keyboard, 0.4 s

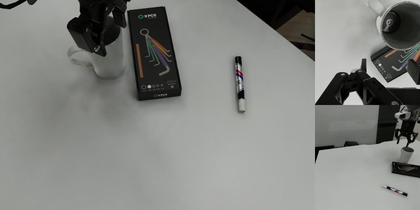R -83 405 340, 1 100 2, 45 -2 89, 67. Camera 576, 0 89 45, 100 0 0

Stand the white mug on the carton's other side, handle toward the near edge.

> a18 f5 w11 q10 x1
